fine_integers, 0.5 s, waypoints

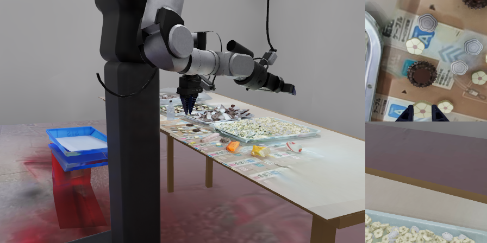R 437 -206 157, 95 17 -28, 17 -99 -2, 103. L 215 68 56, 0 0 -100, -97 -26 0, 17. Camera -463 -1015 299, 50 84 -22, 86 -51 0
43685,-20612,15668,-24192,-1900,-18104,10340,21502,6758,5551,24889,-19075,2,1721

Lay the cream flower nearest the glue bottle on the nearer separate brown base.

43685,-20612,15668,-24192,-1900,-18104,10340,21862,5996,4321,25009,-19075,-60,812
